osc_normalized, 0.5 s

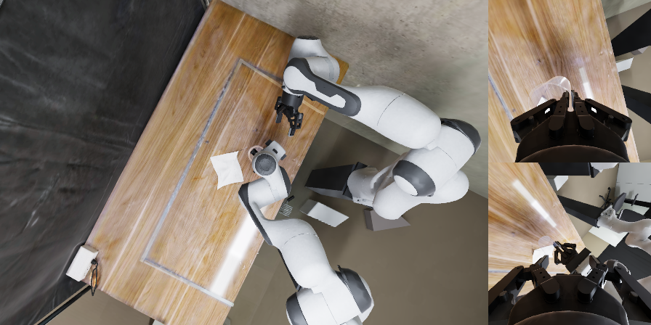R 452 -271 286, -19 72 -67, -66 41 63, 85. L 468 -139 123, 2 -11 -99, -95 32 -5, 5. Camera 502 -31 1392, 3 -5 -100, -90 -43 0

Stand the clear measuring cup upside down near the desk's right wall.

[0.046, 0.123, -0.006, 0.278, 0.193, -0.292, -1.00, 0.040, 0.079, 0.222, -0.517, 0.191, -0.004, 0.99]
